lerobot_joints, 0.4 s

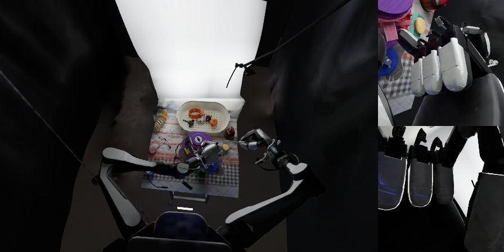R joints -67 -47 76 4 44 18, 454 -277 110, 16 98 -13, -95 18 24, 13, tips 36 90 69, 38 51 74, 22 74 7, 37 72 -7, 50 71 -23. L joints 21 -83 42 102 36 20, 394 -71 116, 43 7 -90, 42 -90 14, 13, tips 25 -90 76, 25 -50 77, 19 -76 9, 34 -74 0, 49 -77 -18. Camera -94 -8 1162, 52 1 -86, 4 -100 1
{"right_j1.pos": -67.0, "right_j2.pos": -46.7, "right_j3.pos": 75.5, "right_j4.pos": 4.5, "right_j5.pos": 44.2, "right_j6.pos": 18.4, "right_grip.pos": 14, "right_thumb_x.pos": 36.1, "right_thumb_y.pos": 89.9, "right_thumb_z.pos": 68.7, "right_index_x.pos": 38.0, "right_index_y.pos": 50.7, "right_index_z.pos": 73.8, "right_middle_x.pos": 21.9, "right_middle_y.pos": 74.2, "right_middle_z.pos": 6.7, "right_ring_x.pos": 37.5, "right_ring_y.pos": 72.2, "right_ring_z.pos": -6.6, "right_little_x.pos": 49.6, "right_little_y.pos": 71.5, "right_little_z.pos": -22.6, "left_j1.pos": 21.1, "left_j2.pos": -83.0, "left_j3.pos": 41.5, "left_j4.pos": 102.0, "left_j5.pos": 35.9, "left_j6.pos": 20.3, "left_grip.pos": 14, "left_thumb_x.pos": 25.2, "left_thumb_y.pos": -90.4, "left_thumb_z.pos": 76.1, "left_index_x.pos": 25.1, "left_index_y.pos": -49.5, "left_index_z.pos": 77.0, "left_middle_x.pos": 19.0, "left_middle_y.pos": -75.8, "left_middle_z.pos": 9.0, "left_ring_x.pos": 34.4, "left_ring_y.pos": -74.2, "left_ring_z.pos": 0.1, "left_little_x.pos": 48.8, "left_little_y.pos": -77.2, "left_little_z.pos": -18.4}

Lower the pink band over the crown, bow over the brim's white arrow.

{"right_j1.pos": -67.0, "right_j2.pos": -46.7, "right_j3.pos": 75.5, "right_j4.pos": 4.5, "right_j5.pos": 44.2, "right_j6.pos": 18.4, "right_grip.pos": 0, "right_thumb_x.pos": 36.1, "right_thumb_y.pos": 90.7, "right_thumb_z.pos": 68.9, "right_index_x.pos": 38.0, "right_index_y.pos": 50.4, "right_index_z.pos": 73.9, "right_middle_x.pos": 21.9, "right_middle_y.pos": 74.2, "right_middle_z.pos": 6.7, "right_ring_x.pos": 37.5, "right_ring_y.pos": 72.2, "right_ring_z.pos": -6.6, "right_little_x.pos": 49.6, "right_little_y.pos": 71.5, "right_little_z.pos": -22.6, "left_j1.pos": 21.7, "left_j2.pos": -83.3, "left_j3.pos": 41.9, "left_j4.pos": 102.7, "left_j5.pos": 35.9, "left_j6.pos": 19.8, "left_grip.pos": 0, "left_thumb_x.pos": 25.2, "left_thumb_y.pos": -90.5, "left_thumb_z.pos": 76.1, "left_index_x.pos": 25.1, "left_index_y.pos": -49.5, "left_index_z.pos": 77.1, "left_middle_x.pos": 19.0, "left_middle_y.pos": -75.8, "left_middle_z.pos": 9.0, "left_ring_x.pos": 34.4, "left_ring_y.pos": -74.2, "left_ring_z.pos": 0.1, "left_little_x.pos": 48.8, "left_little_y.pos": -77.2, "left_little_z.pos": -18.4}
